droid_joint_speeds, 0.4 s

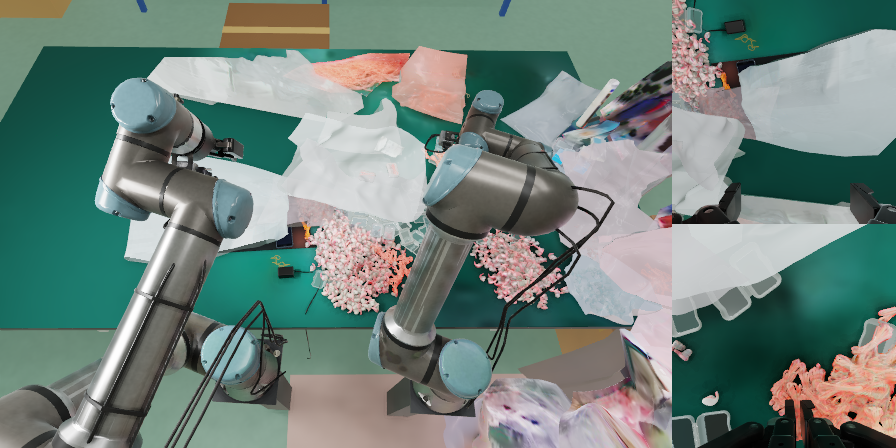R joints 70 -61 95 -124 -90 80, 638 -335 60, 0 0 -100, 99 -16 0, 8. L joints 73 -125 111 -102 -82 -15, 373 313 420, 45 0 -89, 0 100 0, 87. Camera -154 31 1078, 49 1 -87, 5 -100 2

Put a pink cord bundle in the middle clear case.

[-0.25, -0.43, 0.73, -0.29, -0.01, -0.54, 1.00, 0.00, 0.00, 0.00, 0.00, 0.00, 0.00, 0.00]
